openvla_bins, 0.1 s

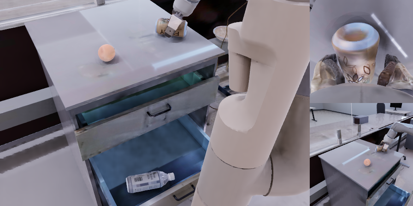R 60 -292 1030, -38 53 76, -25 73 -64, 84. Camera 511, 0 -74 -68

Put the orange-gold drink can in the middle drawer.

127 128 128 128 128 128 105
